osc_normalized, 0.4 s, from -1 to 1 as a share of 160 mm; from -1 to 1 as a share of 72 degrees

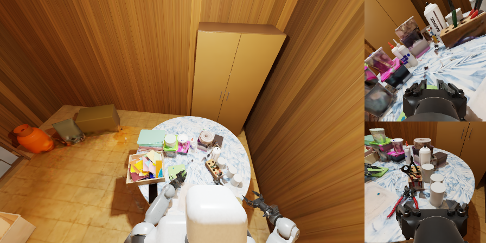R 294 -459 199, 76 28 -59, 37 -93 3, 89. L 534 4 49, 77 -50 -40, -64 -55 -53, 28. Camera -45 54 1334, 69 -1 -72, 0 -100 1

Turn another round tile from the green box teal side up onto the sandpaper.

[0.000, 0.000, 0.000, 0.000, 0.000, 0.000, -1.00, 0.106, 0.083, -0.029, -0.159, 0.057, 0.109, 0.35]
